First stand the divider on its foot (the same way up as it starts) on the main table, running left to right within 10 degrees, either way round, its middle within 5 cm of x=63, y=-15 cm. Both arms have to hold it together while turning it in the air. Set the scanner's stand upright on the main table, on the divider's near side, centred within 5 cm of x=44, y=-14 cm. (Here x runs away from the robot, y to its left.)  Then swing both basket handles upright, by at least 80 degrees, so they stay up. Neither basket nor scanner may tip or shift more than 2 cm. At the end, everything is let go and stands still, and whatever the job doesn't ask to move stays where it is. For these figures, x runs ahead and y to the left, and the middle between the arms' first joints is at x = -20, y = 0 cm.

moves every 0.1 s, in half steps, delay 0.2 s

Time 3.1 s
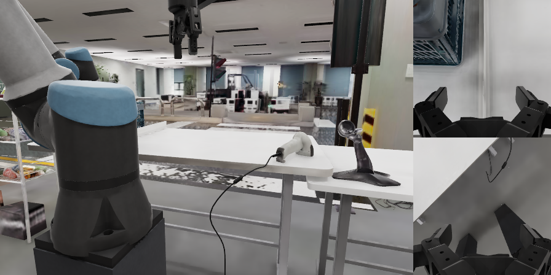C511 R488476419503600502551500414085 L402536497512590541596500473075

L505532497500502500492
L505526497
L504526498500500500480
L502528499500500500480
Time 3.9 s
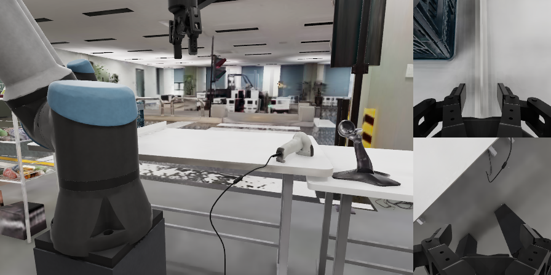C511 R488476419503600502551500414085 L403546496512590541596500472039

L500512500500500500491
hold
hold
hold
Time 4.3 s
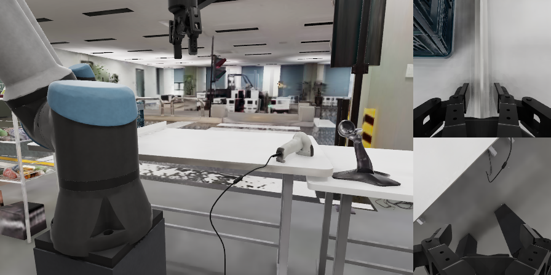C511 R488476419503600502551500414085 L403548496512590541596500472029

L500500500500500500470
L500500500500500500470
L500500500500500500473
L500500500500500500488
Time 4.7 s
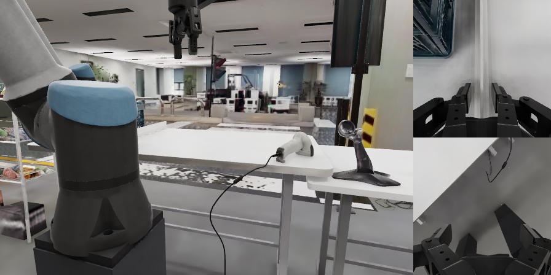C511 R488476419503600502551500414085 L403548496512590541596500472012

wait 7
L502494499
L504490500
L516490496
L527494495
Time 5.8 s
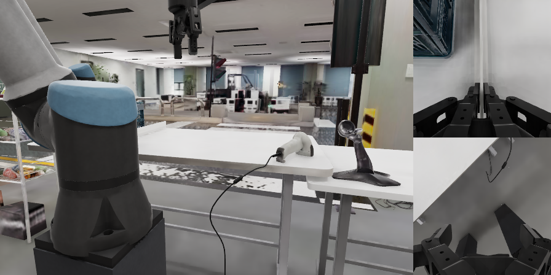C511 R488476419503600502551500414085 L403547496512591541596500472004

L535494493
L533496494
L533496494
L523496497
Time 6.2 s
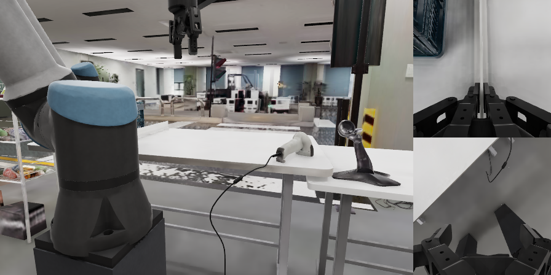C511 R488476419503600502551500414085 L408547494512591541596500472004

L521496498
L520496499
L525496496
L523496497
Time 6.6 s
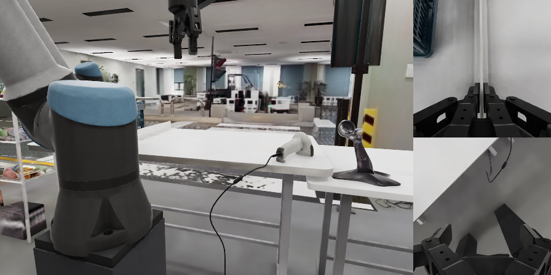C511 R488476419503600502551500414085 L412547493512591541596500472004

L521498498
L518498500
L516498501
L515496499
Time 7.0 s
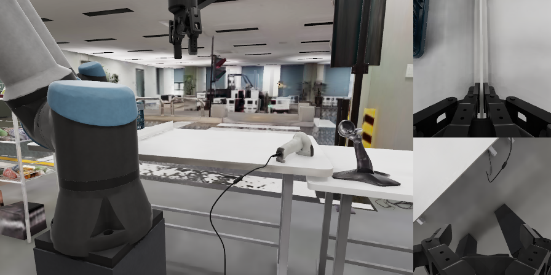C511 R488476419503600502551500414085 L415547492512591541596500472004

L515496499
L513496500
L513496502
L516488501
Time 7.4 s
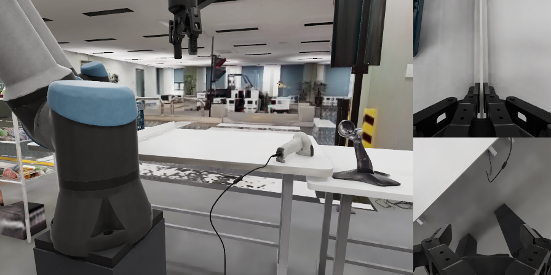C511 R488476419503600502551500414085 L417547491512591541596500472004

L521478498
L520476499
L512484501
L505492502
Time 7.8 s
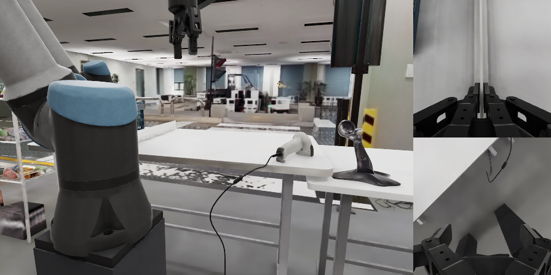C511 R488476419503600502551500414085 L419545491511591541596500472004

L504494503
L504494503
L504494503
L504496503
L501496502
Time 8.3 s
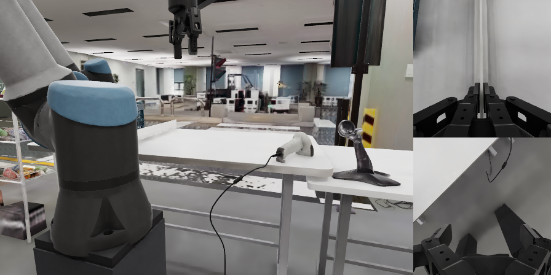C511 R488476419503600502551500414085 L420544491512591541596500472004

hold
hold
hold
R503498505
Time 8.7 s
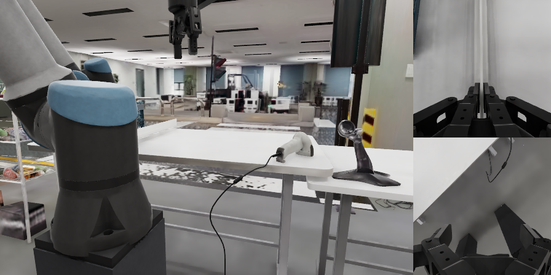C511 R488476419503600502551500414085 L420544491512590541596500472004

R508492523500496500500
R516484552502492499500
R524476585501486497500
R531474615503482496500
R530476643503478496500
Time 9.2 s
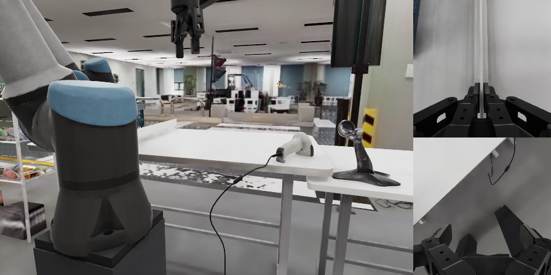C511 R491474427504600502555500416085 L420544491512590541596500472004

R526484669504476495500
R516496695504472495500
R502514716504470495500
R486534731504470495500
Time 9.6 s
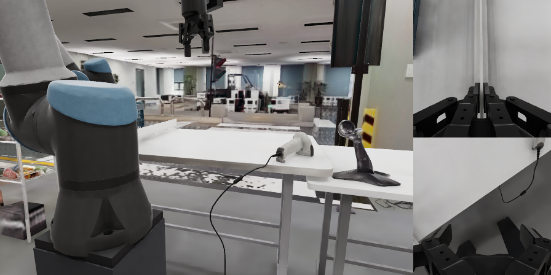C511 R496472461506600505568500427085 L420544491512590541596500472004

R464558740504470495500
R440582744505468497500
R417602738505468497500
R394620725505468497500
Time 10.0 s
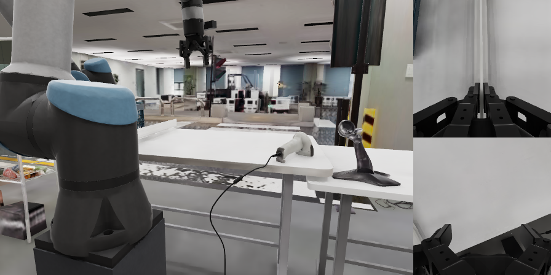C511 R490480498506599509580500440085 L420544491512590541596500472004

R379632704505470497500
R367644681505470497500
R364644655505474497500
R367638629504476498500
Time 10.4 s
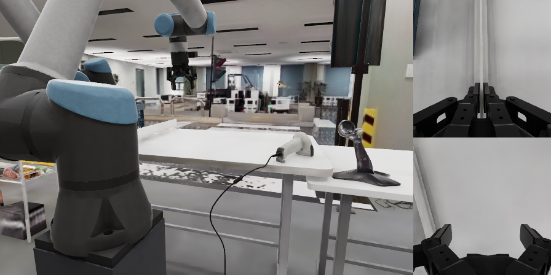C511 R466507540506599513591500458085 L420544491512590541596500472004

R377626601504480498500
R394608574504482498500
R418584550504488498500
R450550529502492499500
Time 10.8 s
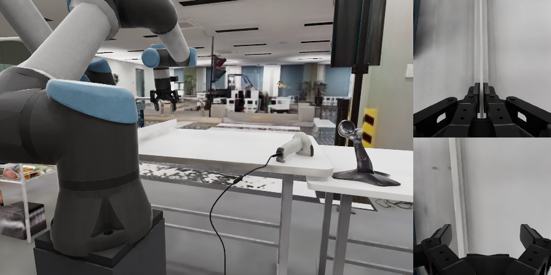C511 R447527556505599516595500469085 L420544491512590541596500472004

R478524514
R492506506
R497502504
R497502504
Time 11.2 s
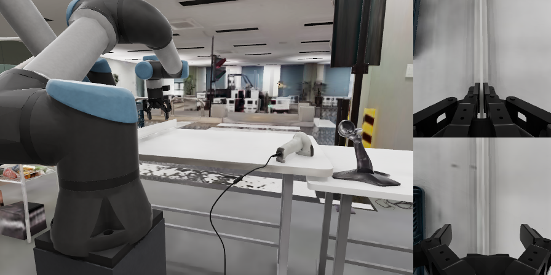C511 R441533560505598517596500472085 L420544491512590541596500472004

R499502503
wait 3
R498512501500500500475
R496524502500500500475
R496532500500500500477
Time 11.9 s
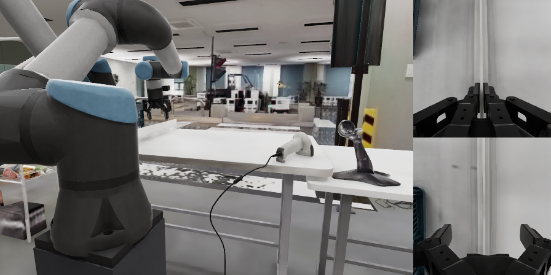C511 R441534560505598517596500472076 L420544491512590541596500472004

R497532499500500500472
R499530498500500500480
R499526498500500500481
R501524497498500501495
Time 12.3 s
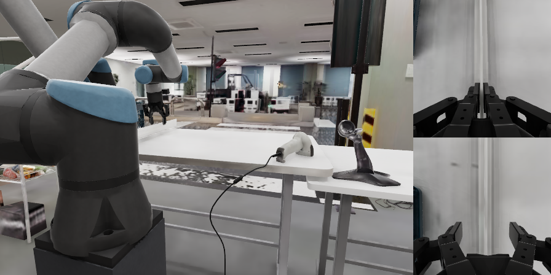C511 R440539560505598517596500472043 L420544491512590541596500472004

R501522497
R501522497
R502518499500500500492
R502518499500500500492
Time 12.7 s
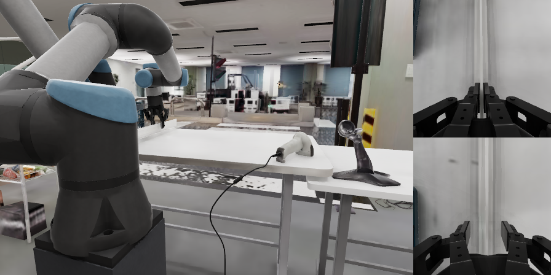C511 R440543560505598517596500472040 L420544491512590541596500472004

R502516499500500500493
R501510497
R501504497
hold
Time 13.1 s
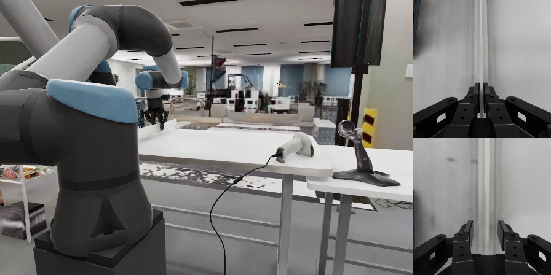C511 R440544560505598517596500472032 L420544491512590541596500472004

hold
R502502499500500500468
R502502499500500500468
R502500499500500500470
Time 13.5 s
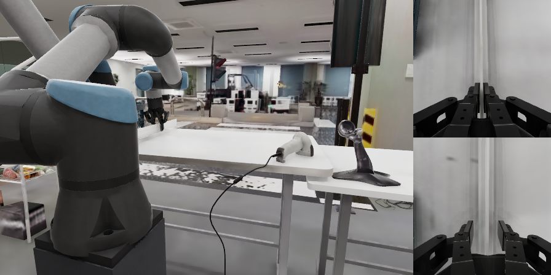C511 R440545560505598517596500472031 L420544491512590541596500472004

R502500499500500500485
hold
hold
hold
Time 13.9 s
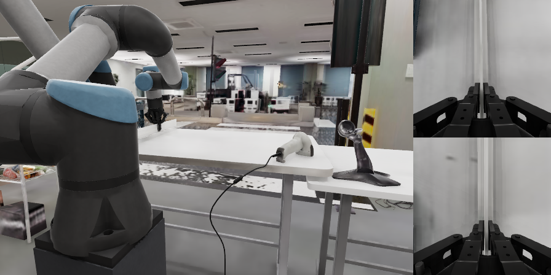C511 R440545560505598517596500472005 L420544491512590541596500472004

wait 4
R500486500 L502488499
R500474500 L500476500
R500464500 L501466502
R499474503 L501478502
R499484503 L503488501
R498494501 L503496501
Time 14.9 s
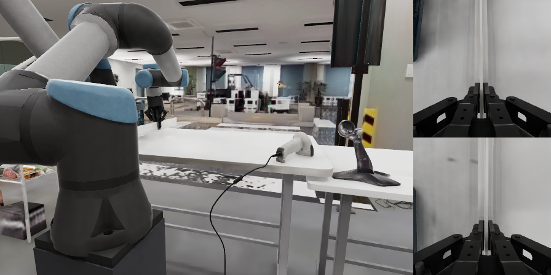C511 R440541560505598517596500472005 L420540491512591541596500472004

R498496501
R498496501
R498496501
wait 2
R511496503500504500496 L503496505500504500496
R522494504500508500496 L506494511500508500496
R532494506500512500496 L506494515500512500496
R533498503500512500496 L506496515500512500496
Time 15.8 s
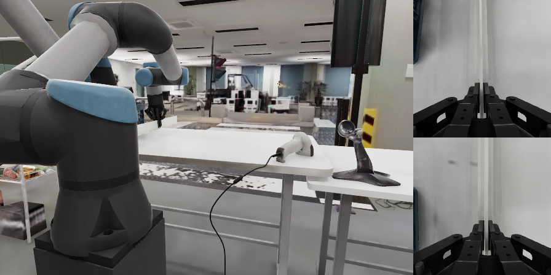C511 R443540560505598517595500469005 L421539492513591541595500469004

R534498505500512500496 L506496515500512500496
R533500503498512501496 L507496514500512500496
R532498506498512501496 L508496516499512498496
R533500503498512501496 L507496514499512498496
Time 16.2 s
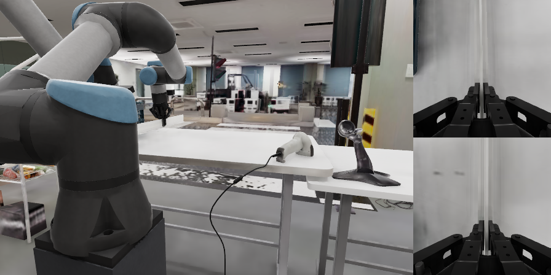C511 R448538561506598517593500463005 L421538494515590540593500463004

R522506502500508500496 L506498511500506500496
R522508500499508498496 L505500509500508500496
R526506502499508498496 L507502512500508500496
R535506502498512501496 L508500516500512500496
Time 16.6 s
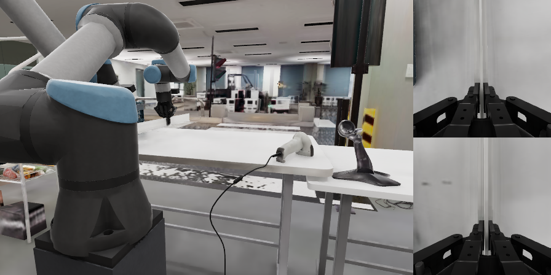C511 R453537562508598516591500458005 L422537497518590539590500457004

R535508502498512501496 L508500516498512501496
R534510500498514501496 L508500516498514501496
R534510500498512501496 L508502516500512500496
R534510500498512501496 L508502516500512500496
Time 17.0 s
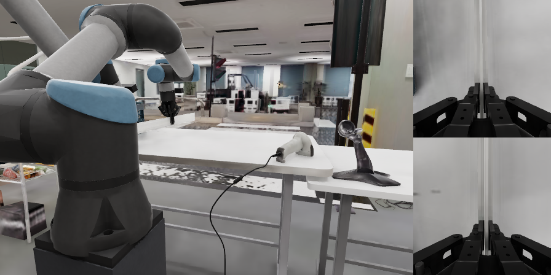C511 R459536562509598516587500451005 L424537500521591537587500451004

R530510500498510501496 L507500514499510498496
R530512500498512501496 L506500515497512499496
R530512498498512501496 L507502517500512500496
R535512498500514500496 L508502519500514500496
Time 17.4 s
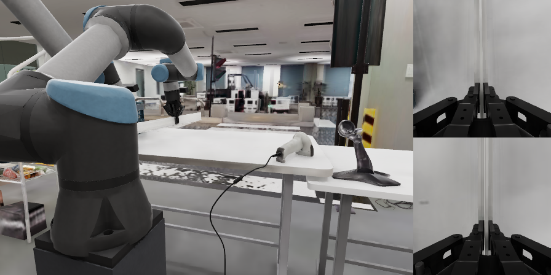C511 R464536562509598515584500446005 L425536502523591535584500446004

R535512498500514500496 L509502518500514500496
R535510498498514501496 L509500518500514500496
R535508498498514501496 L509500518500514500496
R532508497498512501496 L509500518500512500496
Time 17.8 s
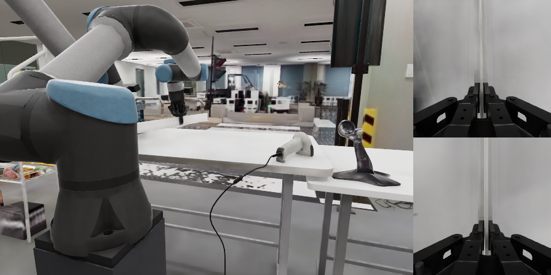C511 R471536562511598514579500438005 L426536506526591533578500438004

R523510497500510500496 L507502512499510498496
R525510496498510501496 L507502512500510500496
R527510495498512501496 L508502516500512500496
R534508496498514501496 L510500519498514501496
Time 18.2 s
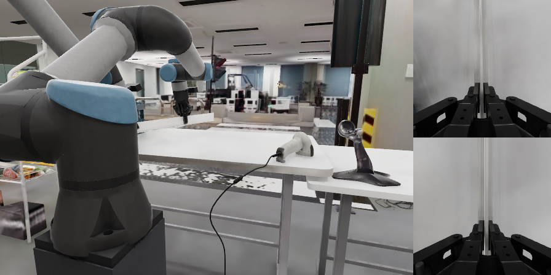C511 R476536562512598513574500433005 L427536509528590532574500433004

R533510494500514500496 L510502519497514499496
R533510494500514500496 L510502519499514498496
R533510494498514501496 L510504519500514500496
R529508496498512501496 L509502518500512500496
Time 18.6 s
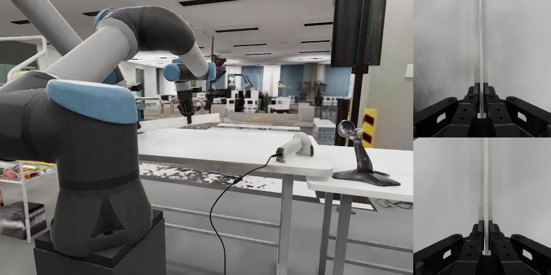C511 R482536561513598513568501427005 L429536512531591529568500427004

R529508494498514501496 L509502518500514500496
R529510491499514498496 L510504519500514500496
R534510491499516498496 L511504521500516500496
R534508491500516500496 L512502523497516499496
